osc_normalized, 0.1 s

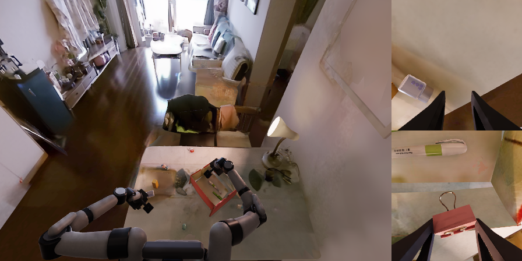R 559 -222 130, 19 -9 -98, 78 62 10, 45. L 313 253 134, 0 -4 -100, -80 60 -2, 28. Camera -117 -56 1207, 71 -1 -71, 1 -100 2

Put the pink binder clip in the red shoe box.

[0.022, 0.018, -0.129, -0.013, -0.008, -0.015, 0.99, 0.000, 0.000, 0.000, 0.000, 0.000, 0.000, 0.35]
